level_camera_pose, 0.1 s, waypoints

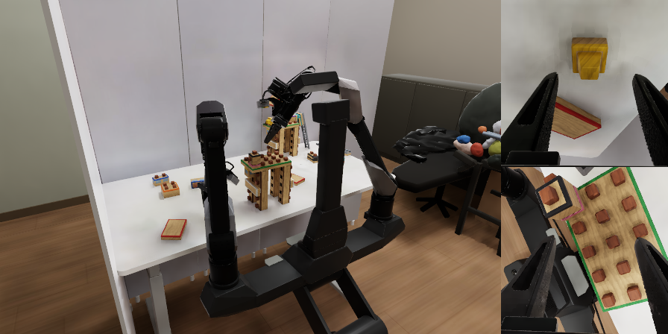R 60 358 1029, -55 79 -29, -4 32 95, 62. L -135 561 904, -9 99 -9, 68 0 -73, 63. Camera 613, 0 41 91, 100 0 0
R515589507445579471496532595062 L466640476491599491568500427063

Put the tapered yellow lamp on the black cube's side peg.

R511591502446579471476518595063 L466640476491599491568500427064
